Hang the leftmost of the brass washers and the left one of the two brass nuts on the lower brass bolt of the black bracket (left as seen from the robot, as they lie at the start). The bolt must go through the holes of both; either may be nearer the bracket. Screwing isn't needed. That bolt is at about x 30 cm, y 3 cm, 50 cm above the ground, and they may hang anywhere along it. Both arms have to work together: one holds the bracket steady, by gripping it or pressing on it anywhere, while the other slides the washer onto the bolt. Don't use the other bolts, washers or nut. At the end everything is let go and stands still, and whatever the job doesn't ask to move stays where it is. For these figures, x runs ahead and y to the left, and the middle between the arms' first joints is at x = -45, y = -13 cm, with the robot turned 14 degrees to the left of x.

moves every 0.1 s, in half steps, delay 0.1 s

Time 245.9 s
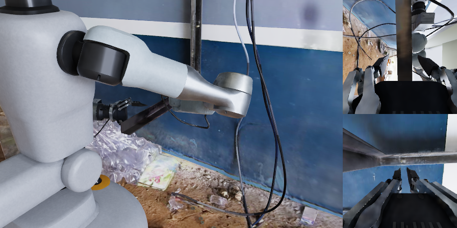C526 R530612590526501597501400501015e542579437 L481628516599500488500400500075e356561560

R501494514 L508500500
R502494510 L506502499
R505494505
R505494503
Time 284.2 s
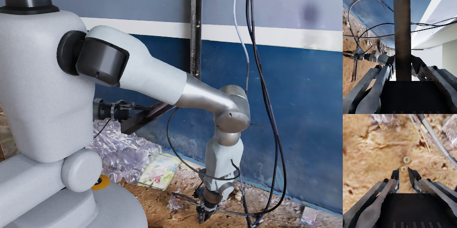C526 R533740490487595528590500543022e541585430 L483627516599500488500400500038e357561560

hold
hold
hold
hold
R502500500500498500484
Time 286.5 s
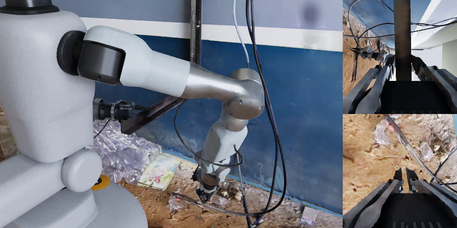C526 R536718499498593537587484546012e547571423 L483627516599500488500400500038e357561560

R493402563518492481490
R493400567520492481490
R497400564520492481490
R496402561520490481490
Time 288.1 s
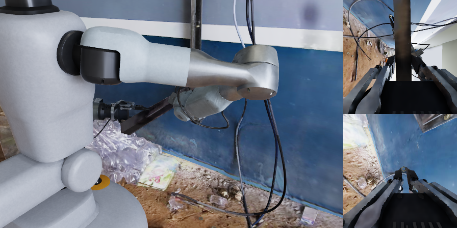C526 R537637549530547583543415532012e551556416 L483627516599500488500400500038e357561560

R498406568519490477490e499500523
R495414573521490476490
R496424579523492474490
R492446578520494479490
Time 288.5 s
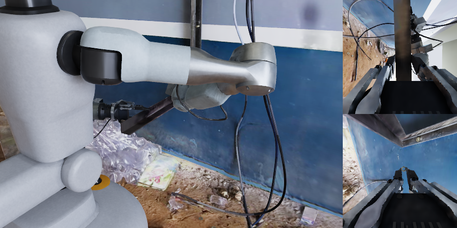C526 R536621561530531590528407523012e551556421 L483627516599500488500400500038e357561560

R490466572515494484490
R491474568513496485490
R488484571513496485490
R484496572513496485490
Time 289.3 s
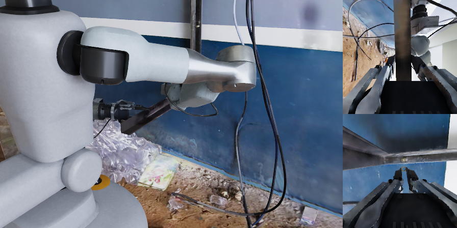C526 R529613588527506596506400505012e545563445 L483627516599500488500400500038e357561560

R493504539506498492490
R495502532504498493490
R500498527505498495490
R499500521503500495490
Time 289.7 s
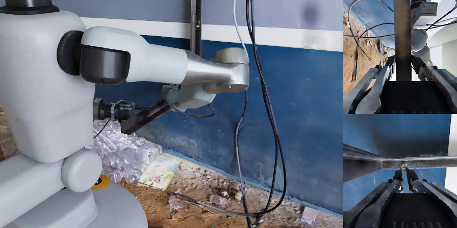C526 R528613594526502597502400501012e543565450 L483627516599500488500400500038e357561560

R499502515
R501500512
R505500513
R505500513
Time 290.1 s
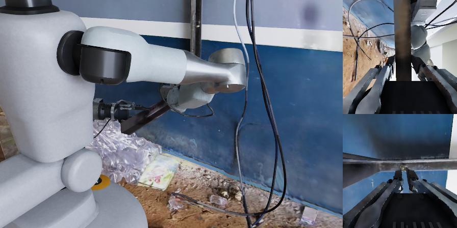C526 R528613596526500597500400501012e541566452 L483627516599500488500400500038e357561560

R503500514
R505500511
R504498507
R503498503e498490509
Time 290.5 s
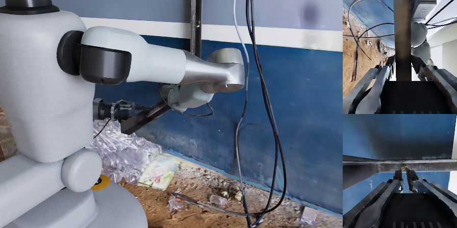C526 R529614598526500597500400500012e541566454 L483627516599500488500400500038e357561560

Re498492509
hold
hold
hold
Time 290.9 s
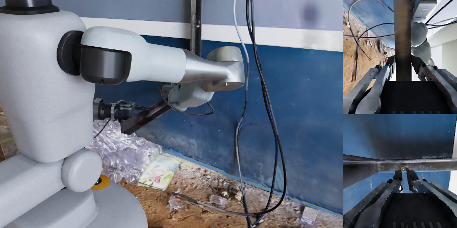C526 R529613598526501597500400501012e541565454 L483627516599500488500400500038e357561560

R501500504
R501498506
R503498505
R503500505
hold
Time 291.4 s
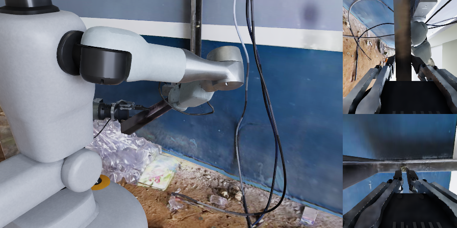C526 R529613599526500597500400500012e540565455 L483627516599500488500400500038e357561560

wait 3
R500500502
R501498504
R503498503
R503498503
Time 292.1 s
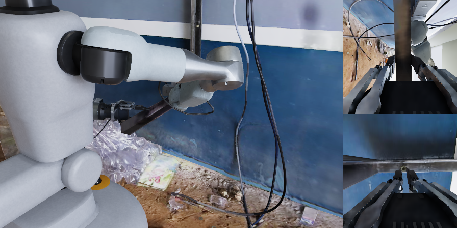C526 R529613600526501597500400501012e540565455 L483627516599500488500400500038e357561560

R503498503
hold
hold
hold
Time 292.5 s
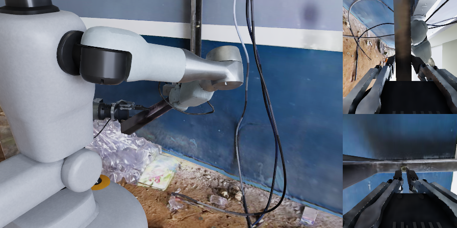C526 R530613600526501597500400501012e540565455 L483627516599500488500400500038e357561560

R503500503
R504500507
R506500509
R506500509
R506498509
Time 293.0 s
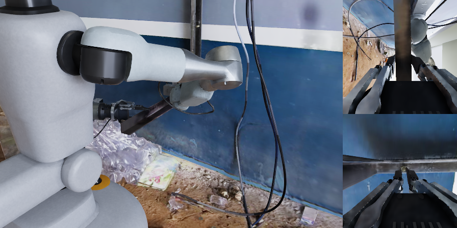C526 R531614602526501597500400501012e540565456 L483627516599500488500400500038e357561560

R506498507
R503498505
hold
hold
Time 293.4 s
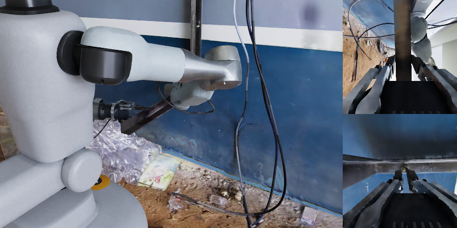C526 R531614603526500597500400501012e539565457 L483627516599500488500400500038e357561560

hold
hold
R500500500502500500515 L500502502500500500519
R500500500502500500515 L500502502500500500519
R500502500500500500513 L500500500500500498515
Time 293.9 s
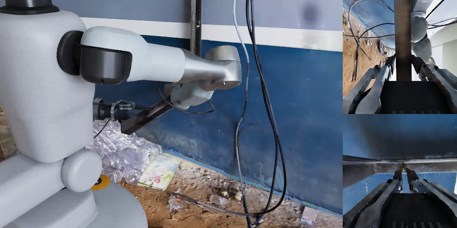C526 R531613603526500597500400500021e539566457 L482627516599500488500400500051e357561560

R500502498500498500506 L501498498500500498506
L502496500
L504496499
R503502497 L504496499
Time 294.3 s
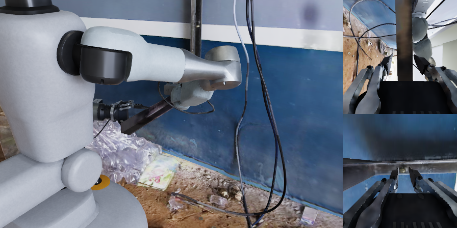C526 R531613603525500597500400500026e539566457 L482628516599500488500400500056e357561560

R503502497 L504496499
R490500476 L474496502500500498514
R477500456 L448496506500500498514
R472502461 L452500507498498500511
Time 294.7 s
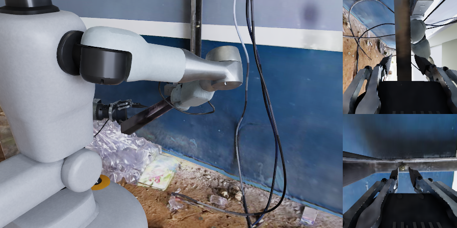C526 R530613599526499597499400499026e541565454 L477628517599500488500400499066e354560559

R486496466 L468496504
R502492467 L475492500
R511490469 L478496501
R507490476 L484494500
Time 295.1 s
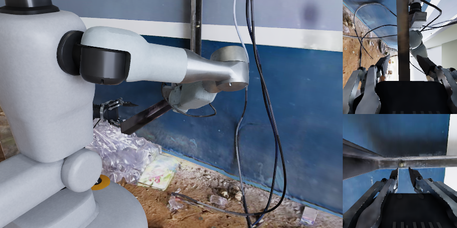C526 R529612593525500597500400500026e543564450 L471628518599500489500400500069e348558558

R504490481 L485496499
R502494483 L488496501
R503494485 L490496500
R503496487 L492494500e503488503
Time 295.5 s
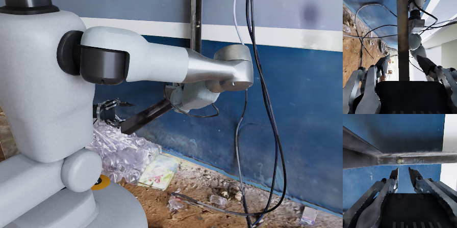C526 R530611589525500597500400500026e545562446 L468628518599500489500400500069e346557557

R503494487 L492494500e505488503
R503494487 L494496499
R502496491 L496496499
R499498496 L498496499
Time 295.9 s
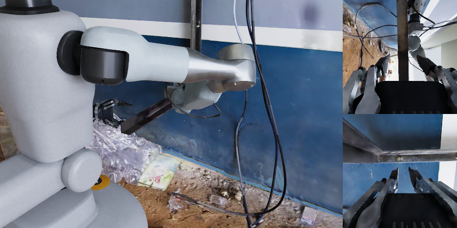C526 R532610587525500597500400500026e546562444 L466628518599500489500400500069e346556557

L501496498
L501496498
L502496500
L502496500
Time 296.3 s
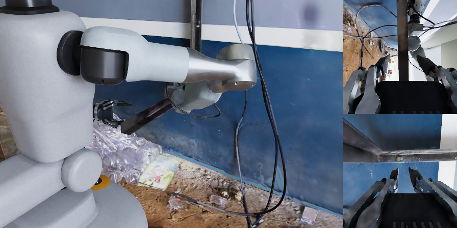C526 R531610586525500597500400500026e546562443 L466628518599500489500400500069e346556557

L501496498
L501496498
L502496500
L502496500
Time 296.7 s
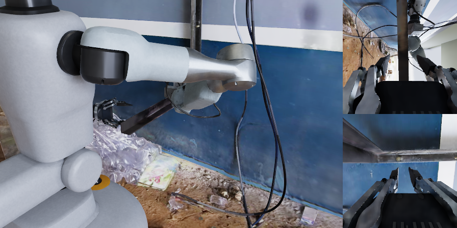C526 R531610586525500597500400500026e546562443 L466628518599500489500400500069e346556557

L501496498
L501496498
L502496500
L502496500
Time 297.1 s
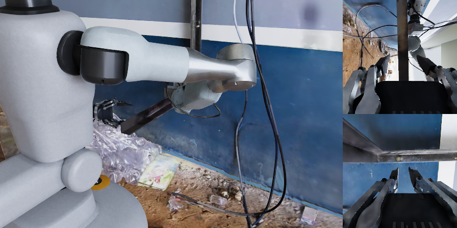C526 R531610586525500597500400500026e546562443 L466628518599500489500400500069e346556557

L501496498
L501496498
L502496500
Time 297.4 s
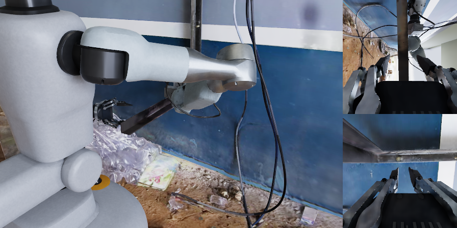C526 R531610586525500597500400500026e546562443 L466628518599500489500400500069e346556557

L502496500
L501496498
L501496498
L502496500
L502496500
L501496498
L501496498
done
